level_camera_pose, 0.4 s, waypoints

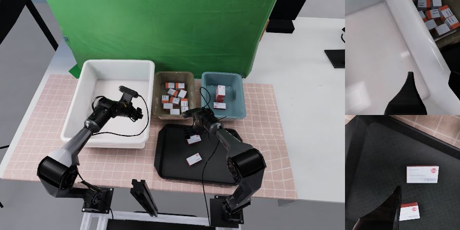R 122 931 443, -4 99 13, 95 0 31, 89. L -168 815 500, 24 86 46, 89 -1 -45, 54. Camera 1029, 1 86 51, 100 -1 0
R530733361496599513595500531089 L458704375524586546589499455054

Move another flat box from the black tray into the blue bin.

R530751363496599513595500531090 L458704375524586546589499455055
